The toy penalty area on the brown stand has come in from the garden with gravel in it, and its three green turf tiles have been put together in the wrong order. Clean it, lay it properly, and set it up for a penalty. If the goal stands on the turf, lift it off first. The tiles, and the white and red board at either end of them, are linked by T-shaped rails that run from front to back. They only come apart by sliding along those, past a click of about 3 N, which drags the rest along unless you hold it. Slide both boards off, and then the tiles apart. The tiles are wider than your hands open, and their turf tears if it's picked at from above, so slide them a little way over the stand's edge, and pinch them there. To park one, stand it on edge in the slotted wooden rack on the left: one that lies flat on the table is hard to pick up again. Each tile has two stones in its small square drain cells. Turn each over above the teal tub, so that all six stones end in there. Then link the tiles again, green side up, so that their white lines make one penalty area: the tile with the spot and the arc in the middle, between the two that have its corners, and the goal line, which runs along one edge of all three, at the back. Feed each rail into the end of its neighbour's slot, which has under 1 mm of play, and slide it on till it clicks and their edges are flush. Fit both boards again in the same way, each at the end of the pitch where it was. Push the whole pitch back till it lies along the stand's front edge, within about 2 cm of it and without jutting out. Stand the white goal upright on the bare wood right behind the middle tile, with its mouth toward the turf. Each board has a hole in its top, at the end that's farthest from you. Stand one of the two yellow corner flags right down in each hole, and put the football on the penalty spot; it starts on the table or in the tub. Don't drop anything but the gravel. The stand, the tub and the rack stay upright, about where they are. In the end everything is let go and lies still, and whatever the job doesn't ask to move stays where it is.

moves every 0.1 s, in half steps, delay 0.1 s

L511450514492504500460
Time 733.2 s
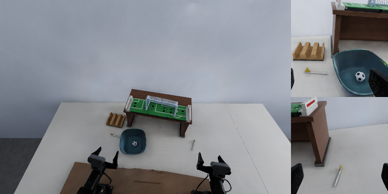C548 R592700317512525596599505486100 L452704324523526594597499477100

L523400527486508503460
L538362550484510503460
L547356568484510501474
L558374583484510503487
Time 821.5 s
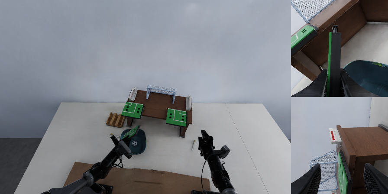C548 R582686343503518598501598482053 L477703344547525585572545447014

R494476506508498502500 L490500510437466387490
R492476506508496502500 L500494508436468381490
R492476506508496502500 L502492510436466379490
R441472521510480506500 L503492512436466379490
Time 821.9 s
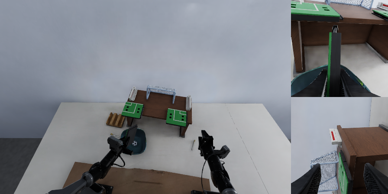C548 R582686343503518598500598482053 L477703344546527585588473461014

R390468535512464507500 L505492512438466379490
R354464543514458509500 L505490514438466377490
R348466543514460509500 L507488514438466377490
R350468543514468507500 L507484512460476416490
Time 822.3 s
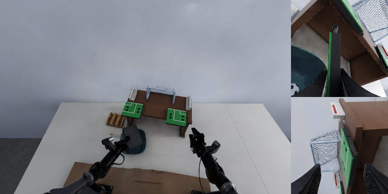C548 R559685348479516596500599484053 L477703344546529584547412504014

R350470543514472505500 L507484512482488457490
R350472543512478503500 L502484504519508525490
R350474541512484503500 L500486498546522574490
R348480537514488501500 L498486494561530605490
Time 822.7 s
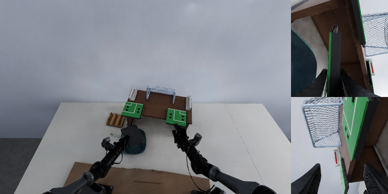C548 R538685353467514593502599486053 L478702345546528585550413501014

R349484533514494499500 L495490488568534619490
R352482535516500501500 L493494486568534623490
R354480535516504503500 L493496486568534625490
R356482537516512505500 L484490495568528623490
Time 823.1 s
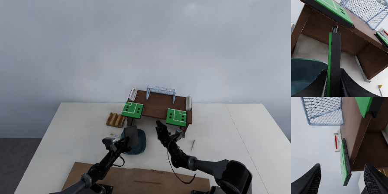C548 R513686359465511593505599490053 L476702342546526585587467463014

R354486537516516507500 L472484501568522623490
R359500529514520507500 L447472517566510621490
R365514518512522507500 L425464530564498619490
R397520521510520506500 L410478534552492622490
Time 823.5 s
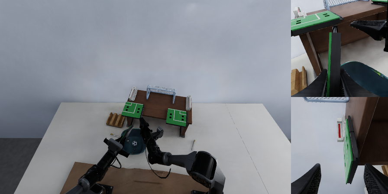C548 R489689365473505596503600496053 L467700344537523590581541457014

R427518528508514504500 L404492535542488626490
R456508542506508504500 L399510529528488631490
R473500555506504504500 L395520525516488633490
R486492543504502506500 L427516518508492590490
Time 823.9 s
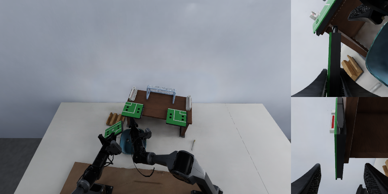C548 R479695372480503598503600497053 L448700349513523596527593474014

R491488522 L460510510502496548490
R488482505504498504500 L488504505499500516490
R486480499506498504500 L498500504500502506490
R486480499506498504500 L498498504
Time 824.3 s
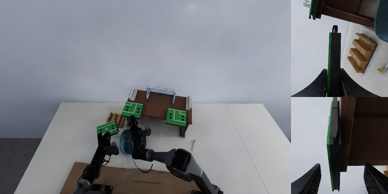C548 R480696374480504598502600497053 L445701349509524597516595475014

R488482499506498504500 L498498504
R488480499506498504500 L498498504
R488478499506498504500 L498498504
R488478499506498504500 L500496504
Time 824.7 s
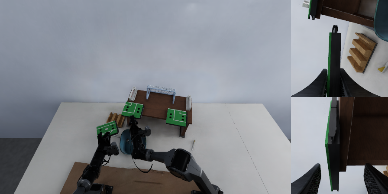C548 R479696374480504598502600497053 L445701349510524596515595474014

R488478499506498504500 L500496504
R490478498506498504500 L498498504
R490478498506498504500 L498498504
R490482498 L498498504
